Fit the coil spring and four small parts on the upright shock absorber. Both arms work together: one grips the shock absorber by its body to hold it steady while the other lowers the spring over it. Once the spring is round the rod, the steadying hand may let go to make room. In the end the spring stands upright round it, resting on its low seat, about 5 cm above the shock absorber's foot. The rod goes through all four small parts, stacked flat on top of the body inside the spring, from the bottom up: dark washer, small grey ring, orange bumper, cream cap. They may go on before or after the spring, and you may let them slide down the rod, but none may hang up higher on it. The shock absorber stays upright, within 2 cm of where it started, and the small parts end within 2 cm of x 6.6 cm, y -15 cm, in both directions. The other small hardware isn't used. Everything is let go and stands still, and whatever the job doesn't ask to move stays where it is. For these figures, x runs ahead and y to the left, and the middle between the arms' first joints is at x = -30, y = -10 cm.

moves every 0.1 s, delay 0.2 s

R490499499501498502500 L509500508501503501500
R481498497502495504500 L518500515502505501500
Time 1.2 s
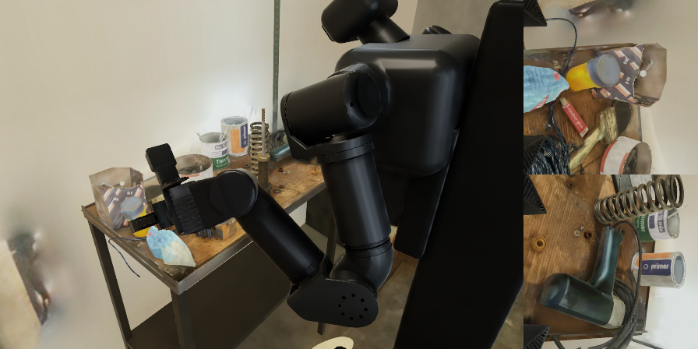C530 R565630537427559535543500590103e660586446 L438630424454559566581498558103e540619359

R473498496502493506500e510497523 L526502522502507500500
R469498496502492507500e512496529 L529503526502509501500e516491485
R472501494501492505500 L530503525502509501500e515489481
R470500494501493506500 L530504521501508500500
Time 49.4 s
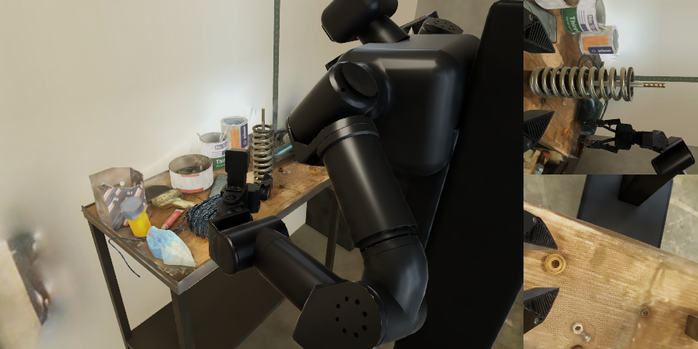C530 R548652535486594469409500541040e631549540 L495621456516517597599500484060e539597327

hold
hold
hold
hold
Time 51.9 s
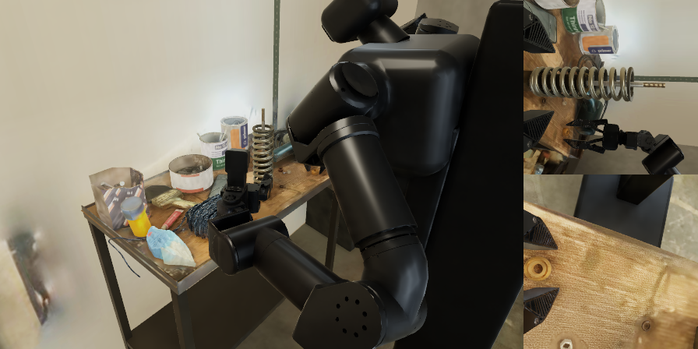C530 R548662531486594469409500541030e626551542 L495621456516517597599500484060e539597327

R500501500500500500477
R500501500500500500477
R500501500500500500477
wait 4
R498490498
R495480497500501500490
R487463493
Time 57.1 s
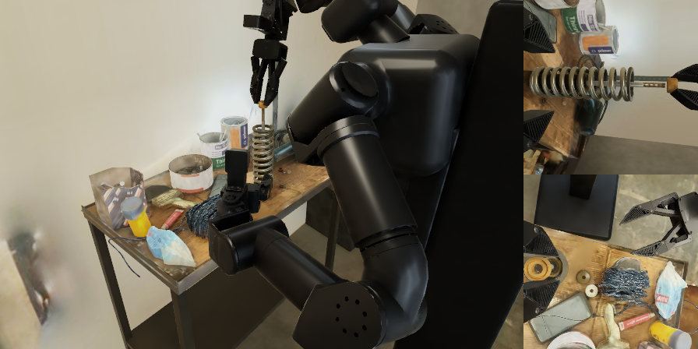C530 R500585492483594470413500549024e583524541 L495621456516517597599500484060e539597327

R500502500
R500502500
R500502500
R500503500
R500505500
R501504500
hold
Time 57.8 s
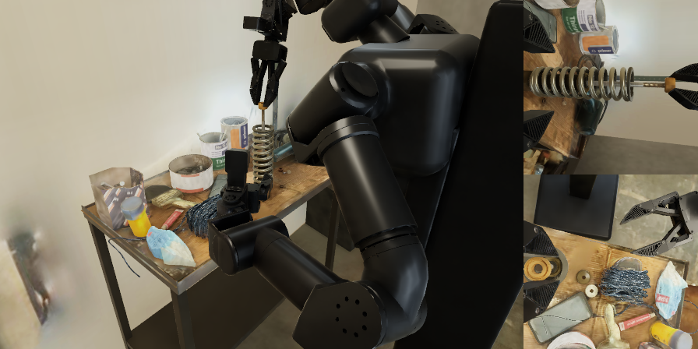C530 R500586492483594470413500549024e583524541 L495621456516517597599500484060e539597327

hold
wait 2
R500504500
R500507500
R500509500
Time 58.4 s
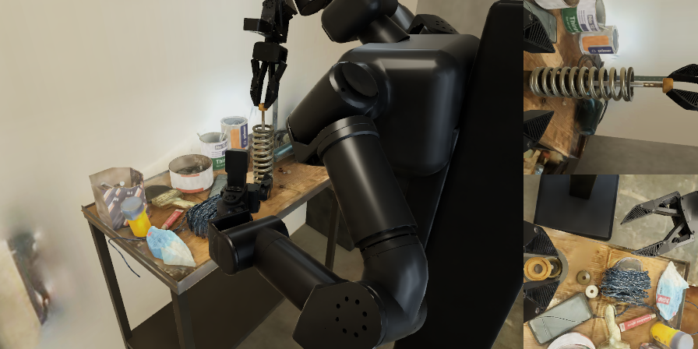C530 R500587492483594470413500549024e583525542 L495621456516517597599500484060e539597327

R500509500
R501505500500500500521
R501502500500500500521
R500500500500500500518
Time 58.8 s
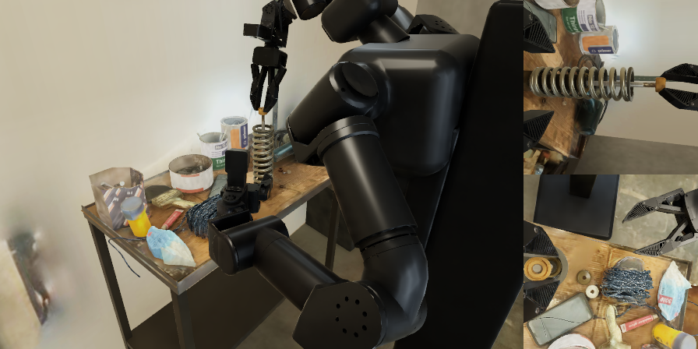C530 R500590492484594470413500549025e583526542 L495621456516517597599500484060e539597327

R500500500500500500508
hold
hold
hold
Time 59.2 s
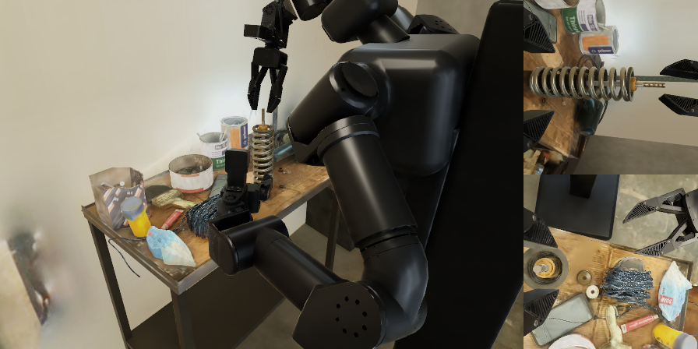C530 R500590492483594470413500549044e583526542 L495621456516517597599500484060e539597327

hold
R496497495498499502500
R493495490495498503500
R483500485494497503500
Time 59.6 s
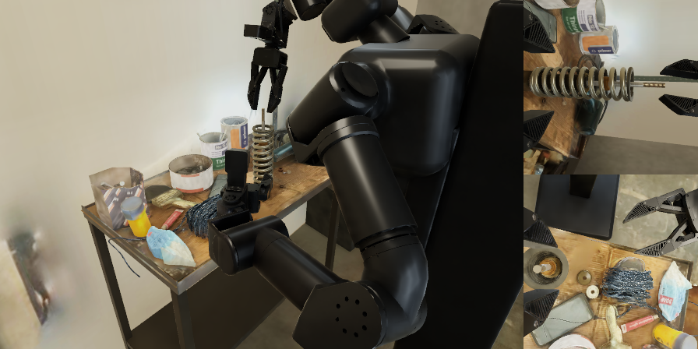C530 R500590491483594469412499548044e583527542 L495621456516517597599500484060e539597327

R474507483494496503500
R479508486495496501500
R479513491496496501500
R474518492496495502500e480521497
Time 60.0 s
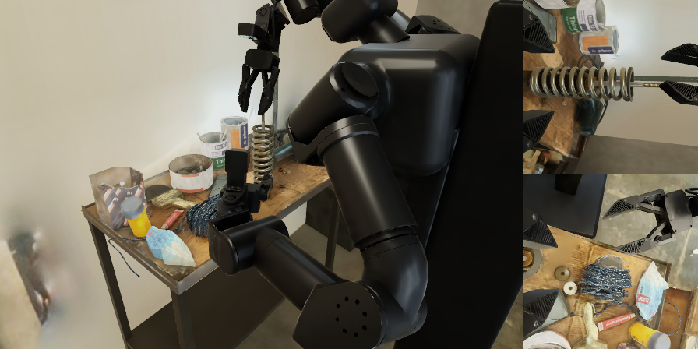C530 R492590485481590461410500544044e578531542 L495621456516517597599500484060e539597327

R474523490495495500500e477524496
R476525492494496500500
R477528498495496501500
R479530501496496500500
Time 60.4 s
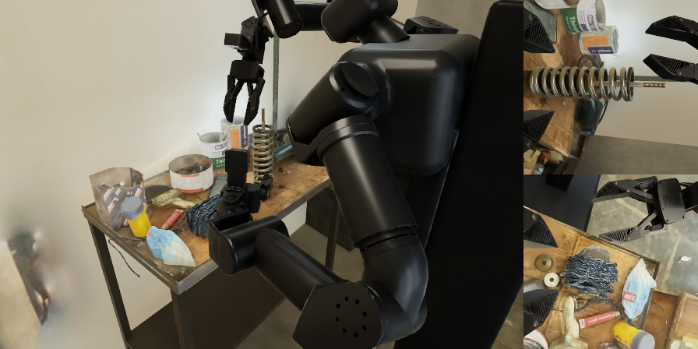C530 R481598482481587454407499537044e571538541 L495621456516517597599500484060e539597327

R482532502496495500500
R484533504496495500500
R486535506496497500500
R490535507495497500500e493531495
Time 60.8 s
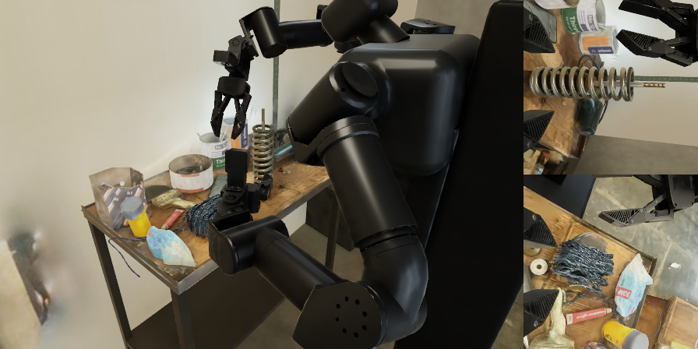C530 R473610484483584448405499530044e566547539 L495621456516517597599500484060e539597327

R494537509495496500500e496533495
R495536508495497500500
R498536508496497500500
R501537509496497500500
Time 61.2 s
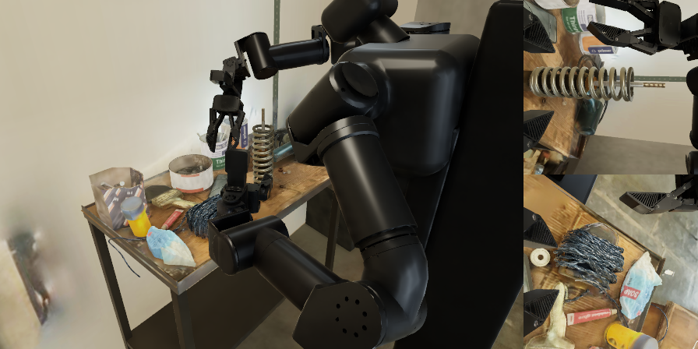C530 R469625488485580442403499524044e563559537 L495621456516517597599500484060e539597327

R503537510495498499500
R506536508495498499500
R507532506496498500500
R507528505497499500500
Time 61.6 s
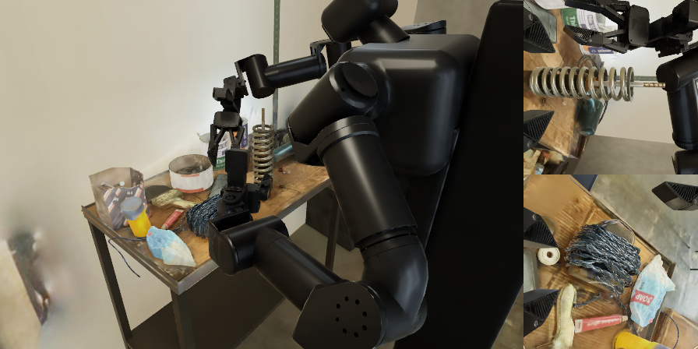C530 R470637491487576437402499520044e562567534 L495621456516517597599500484060e539597327

R505517503e502516495
R505514501498499500500e502515495
R503511498497499500500
R504513500498500500500
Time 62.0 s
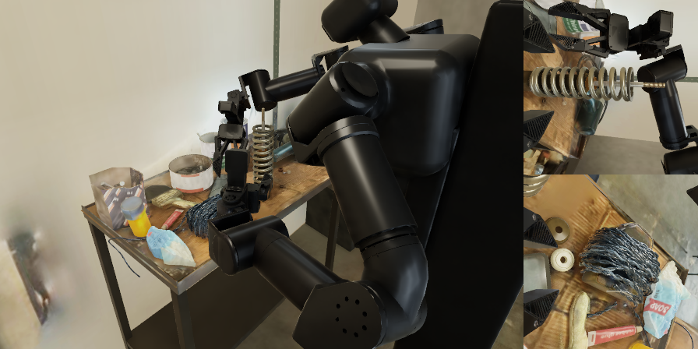C530 R472645492487574434402499518044e563573532 L495621456516517597599500484060e539597327

R503510499498499500500
R503509500
R501505499
R501503499499500500500
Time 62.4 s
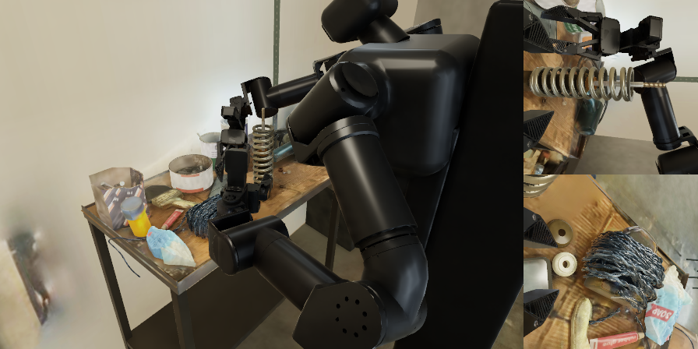C530 R474650492488573432401500517044e563576531 L495621456516517597599500484060e539597327

R501504499
R501505498498500500500
R501504497
R501505498
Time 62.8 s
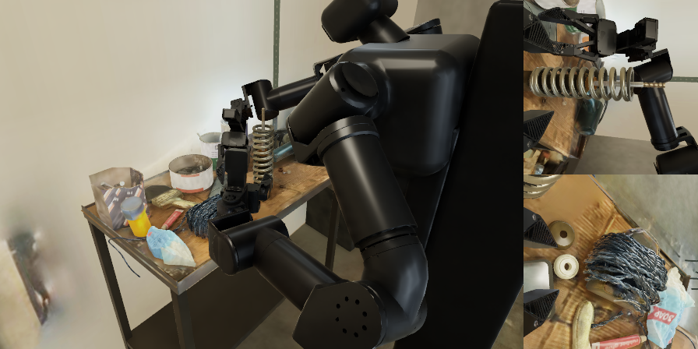C530 R475651492488572431401500517044e563578530 L495621456516517597599500484060e539597327

R500502499
hold
hold
hold
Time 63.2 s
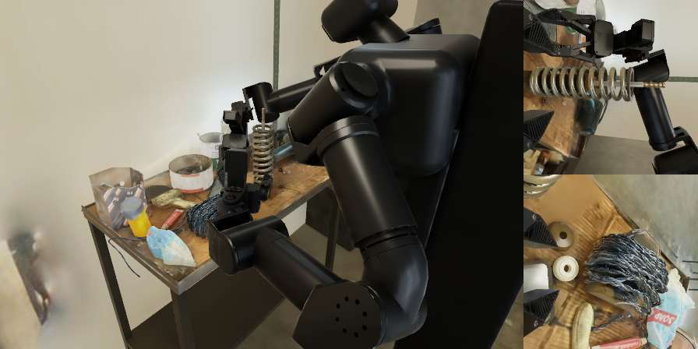C530 R475652492488571431401500517044e563579530 L495621456516517597599500484060e539597327

R499504494496502501466
R499508488493505502466
R501512485492506501464
R501511486492506501480
R499510486492506502492
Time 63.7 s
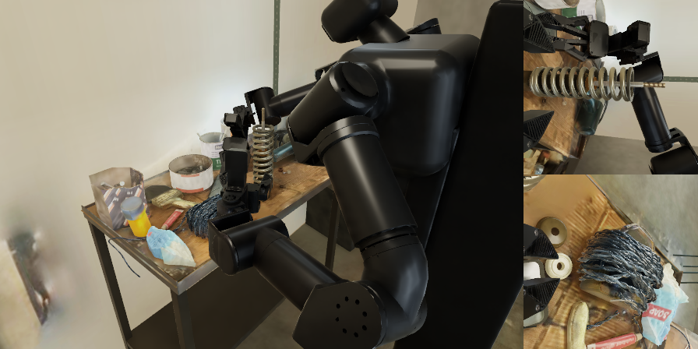C530 R474655488483566426402500522008e564582529 L495621456516517597599500484060e539597327

R499510487492506502500
R499509490493505501500
R498507492495504501500
R497504494497503501500
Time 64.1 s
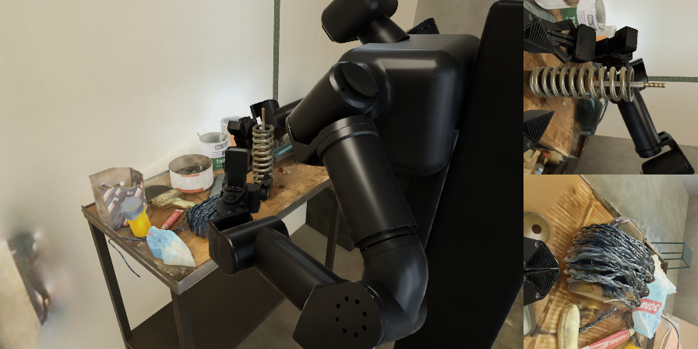C530 R474658483475557422405500530000e567587527 L495621456516517597599500484060e539597327

R499503495497502500500
R500503497
R501503498
R498502501
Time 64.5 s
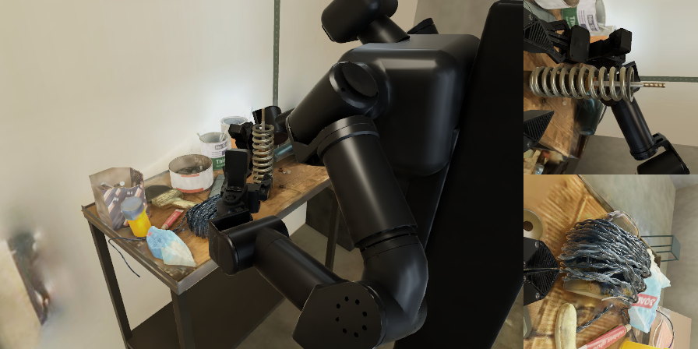C530 R472659481472553420406500533000e567590525 L495621456516517597599500484060e539597327

R496502503
R493502505
R492502506
R492502507
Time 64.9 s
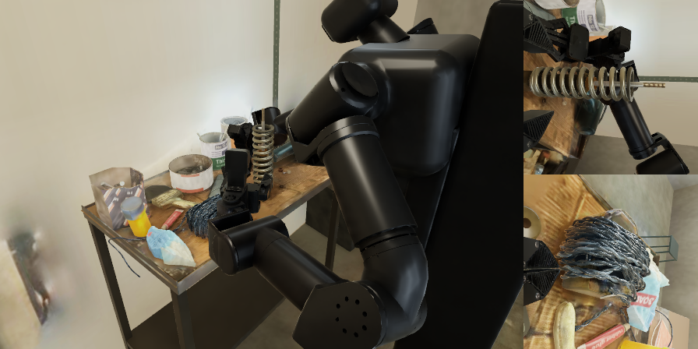C530 R471659481472553420405500532000e565590524 L495621456516517597599500484060e539597327

R493502507
R496502505
R499502503
R500499502
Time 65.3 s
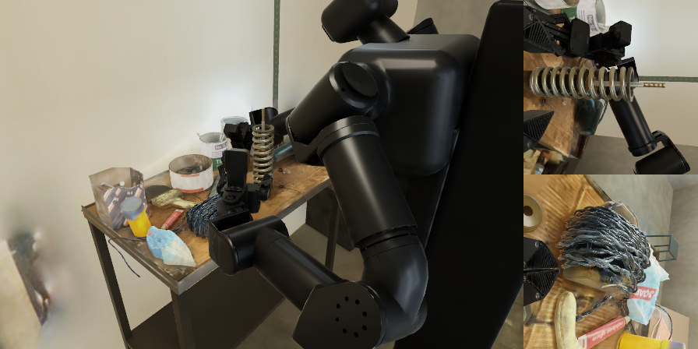C530 R468659482472553420405500532000e562590522 L495621456516517597599500484060e539597327

R500496502
R503492510502500500500
R505488516504499499500
R504486518509496498522
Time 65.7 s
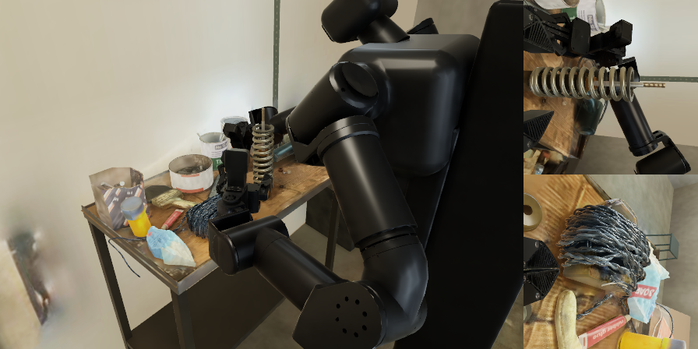C530 R469658483473553420405500533000e562588523 L495621456516517597599500484060e539597327

R502483515513493497522
R499483510514492497540
R498486507514492497530e492482506
R499494501510494498520e494490501
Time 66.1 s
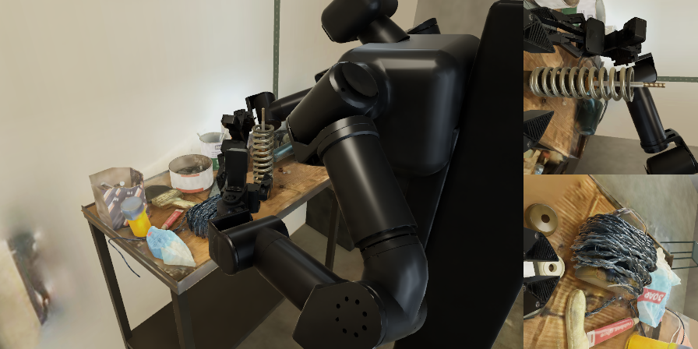C530 R470653489481567428403500526025e563582528 L495621456516517597599500484060e539597327

R497497495505497500508
R499502496505498499500
R499503496505497499500
R498502495505497500500
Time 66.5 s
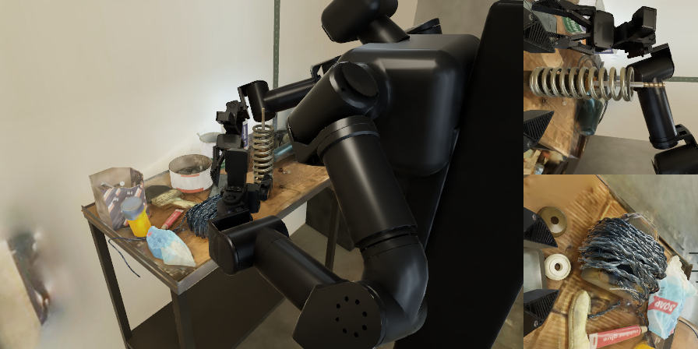C530 R470652490487575435402500520044e560578528 L495621456516517597599500484060e539597327

R498503496504498500500
R499501497502498500500
hold
hold
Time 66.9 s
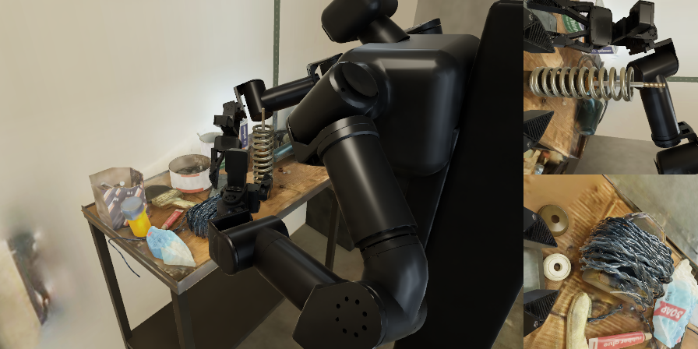C530 R470653488489578439401500517044e558577528 L495621456516517597599500484060e539597327

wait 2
R499505496498501500500
R498511491496502500500
R499510492496502500500
R500508492497501500500
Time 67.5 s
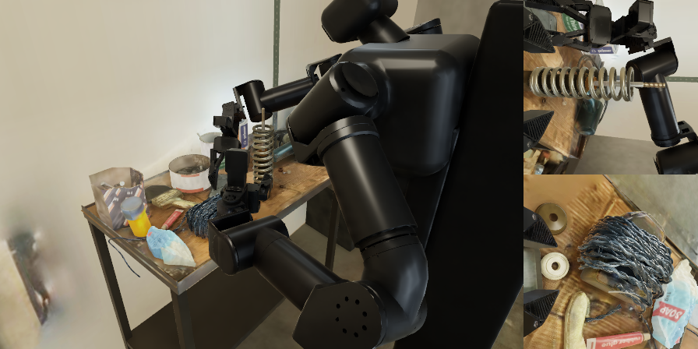C530 R469655487489577437402500517044e558578527 L495621456516517597599500484060e539597327

R499507493497501501500
R499507492496501501500
R499506494497502500500
R499505495497502500500
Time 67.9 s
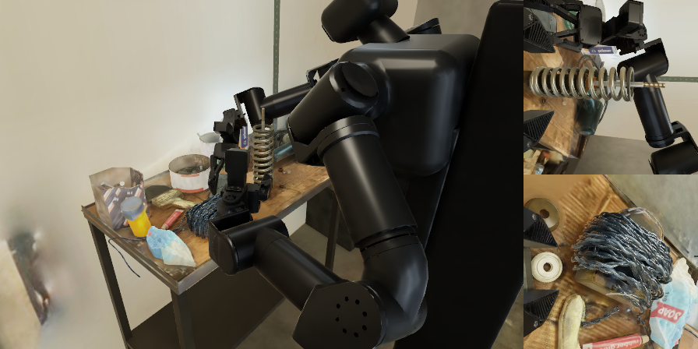C530 R469658484487574434402500519044e558581525 L495621456516517597599500484060e539597327

R500504495
R500505496498501500500
R499503496
R499503497
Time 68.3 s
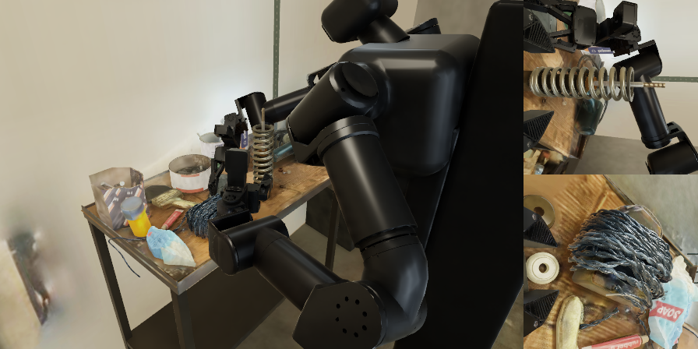C530 R469660482486572433402500520044e557583523 L495621456516517597599500484060e539597327

R499502497498500501500
R500502498
R501502498
hold
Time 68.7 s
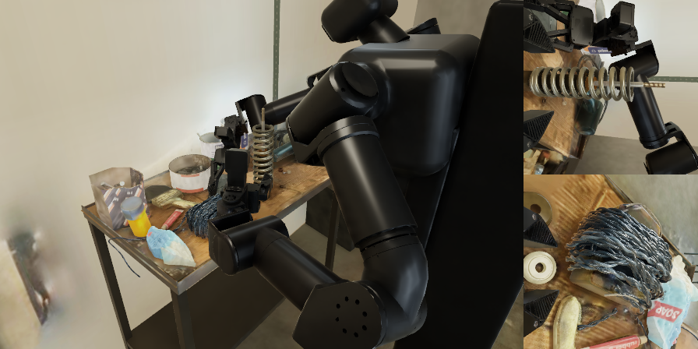C530 R468661482485571431402500520044e557584523 L495621456516517597599500484060e539597327

hold
R500500499499501500460
R500500499499501500460
R500500500500500500465
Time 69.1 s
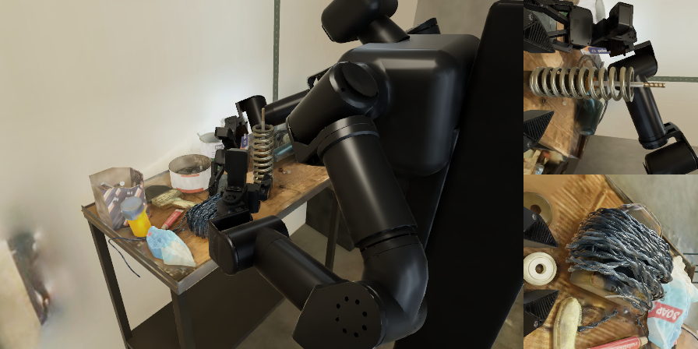C530 R468661481485571431402500520036e557584523 L495621456516517597599500484060e539597327

R500500501500500500465
R500500500500500500465
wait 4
R500490502500502500490
R500480505
R502465514500503501490
R504456520501505500490
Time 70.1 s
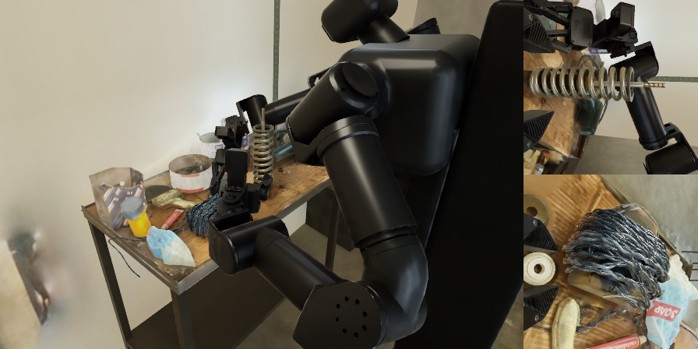C530 R469658482484571431403500522035e560582526 L495621456516517597599500484060e539597327

R507451526501505501490
R508449527500504502490
R511449528500504501490e526483520
R512449527501504501490e526485517
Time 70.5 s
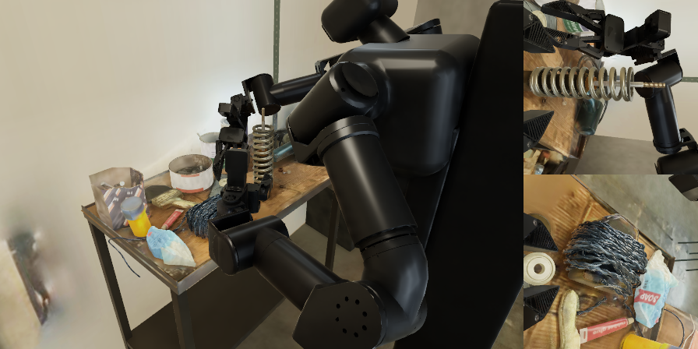C530 R472640491480571432404501529035e569575535 L495621456516517597599500484060e539597327

R514448524500504502490
R517448523500504501490
R519448521500504501490
R521448518500504501490
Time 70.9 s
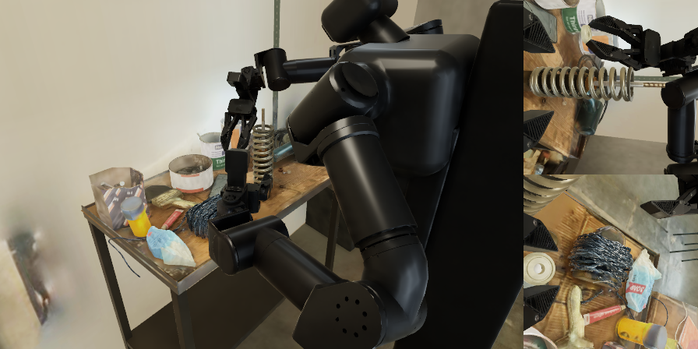C530 R479620501476571434406501535036e580567542 L495621456516517597599500484060e539597327

R525449513501505501490
R527449509501505501490
R529452501501505501490e533488505
R531455496501505501490e533490503
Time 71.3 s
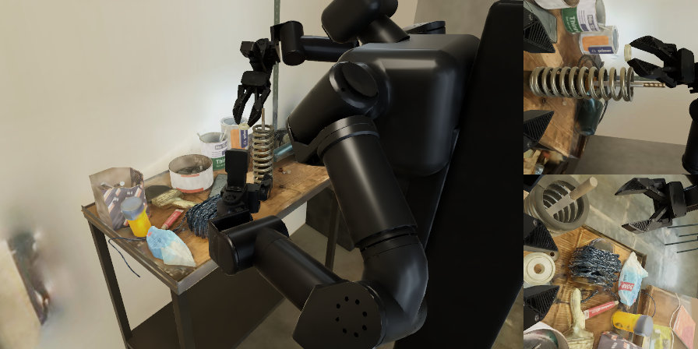C530 R489600506471571435409501541036e593559546 L495621456516517597599500484060e539597327

R530463488500504502490
R526472488501504501490
R520480487
R514485489501502501490
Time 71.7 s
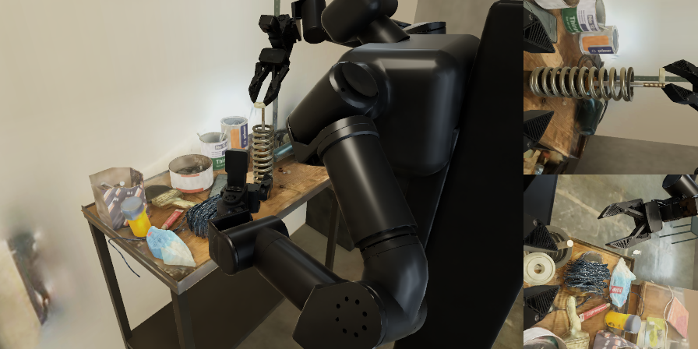C530 R501585502467571437412501548036e604554547 L495621456516517597599500484060e539597327

R507493494
R502497499
hold
hold
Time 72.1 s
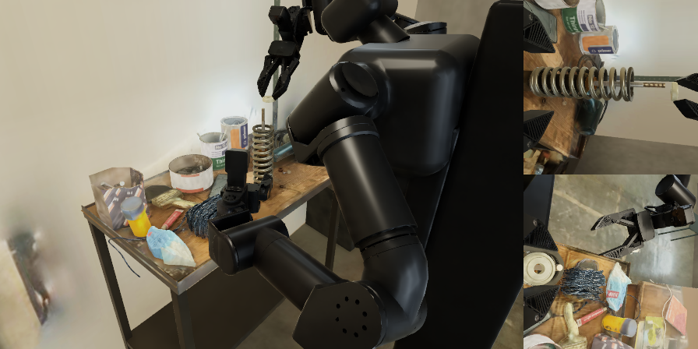C530 R504582500465571439413500549036e608552547 L495621456516517597599500484060e539597327

R497500493
R493500487
R495500489
R496501491
R495502491
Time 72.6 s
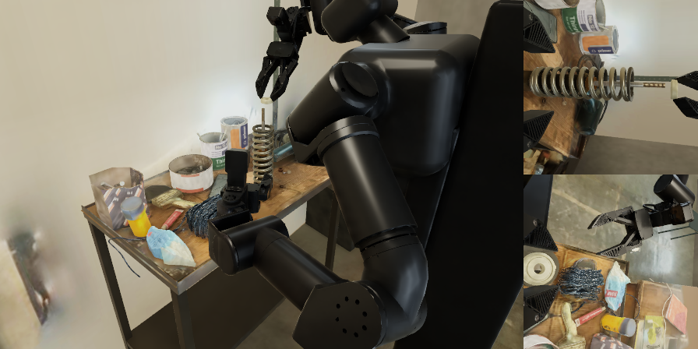C530 R503582497465571439413500550036e606552547 L495621456516517597599500484060e539597327

R496502489
R497502492
R498503494
R498504495
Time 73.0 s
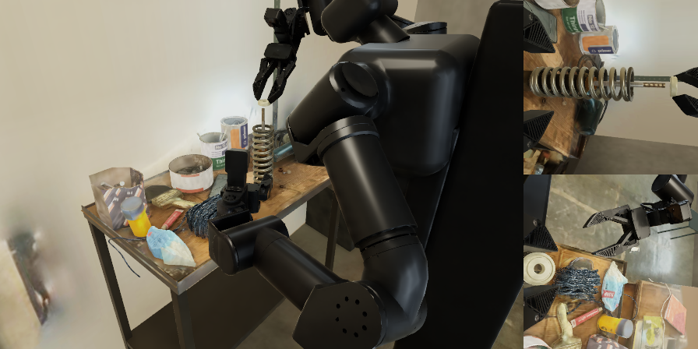C530 R501582494465571439413500550036e603552547 L495621456516517597599500484060e539597327

R500503496
R501503498
R500503499
R500502499
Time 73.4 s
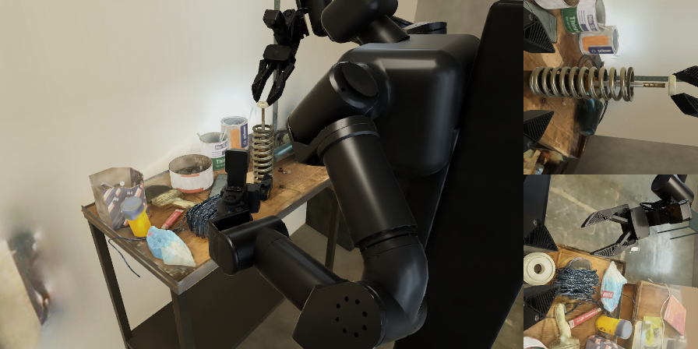C530 R501583493465571439413500550036e603553547 L495621456516517597599500484060e539597327

R500502499
hold
R500502499
R500502500
R500503500
R500504499
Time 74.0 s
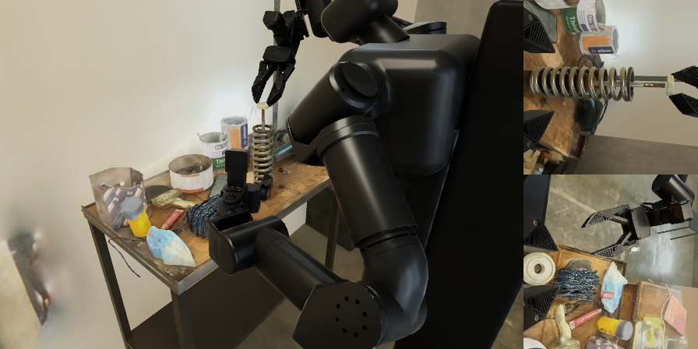C530 R500584493465571439413500550036e603553547 L495621456516517597599500484060e539597327

R500505500
R501503500
hold
hold
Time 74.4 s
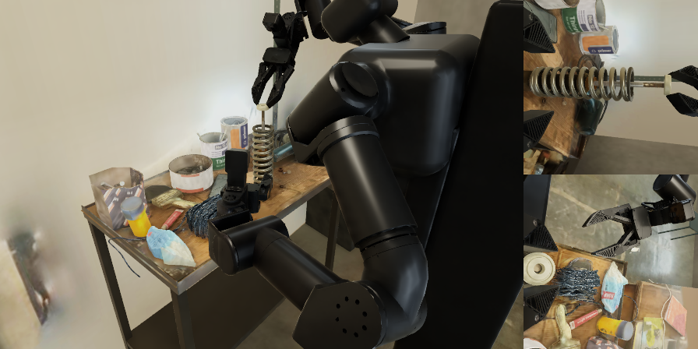C530 R500585493465571439413500550036e603553547 L495621456516517597599500484060e539597327

hold
R500503499
R500505499
R500506500
R500505500
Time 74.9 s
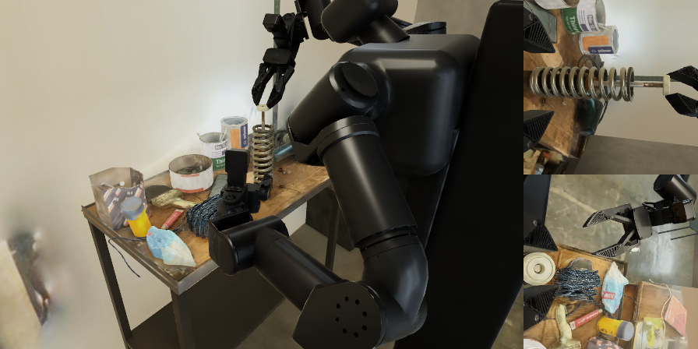C530 R500586492465571439413500549036e603554547 L495621456516517597599500484060e539597327

R500503500500500500520
R500502500500500500520
R500501500500500500517
R500501500500500500508
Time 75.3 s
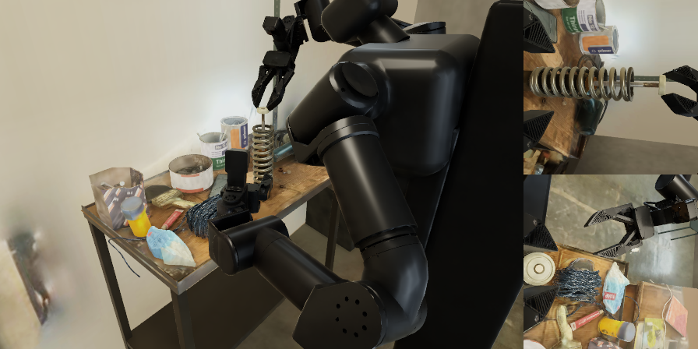C530 R500587492465571439413500549047e603554547 L495621456516517597599500484060e539597327

hold
hold
hold
hold
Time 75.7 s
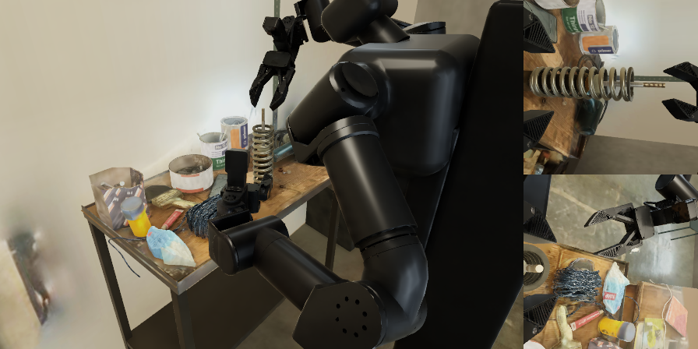C530 R500587492465571439413500549054e604554547 L495621456516517597599500484060e539597327

R505493509500500500506
R510485517500500500506
R511478526500501501512
R513474529500500501510
R511478526501501500511
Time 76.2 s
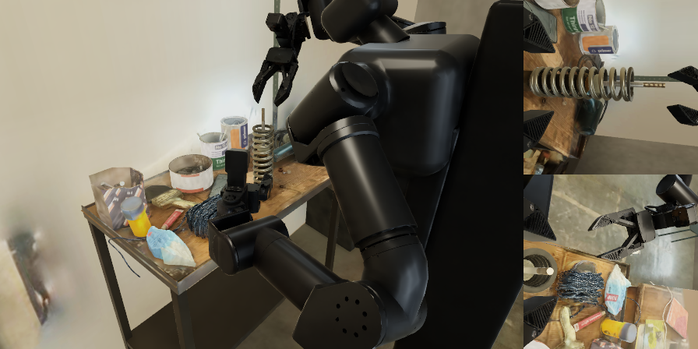C530 R504583497466571438413500549061e607552547 L495621456516517597599500484060e539597327

R507483520501501501507
R503490510
R500496504
hold
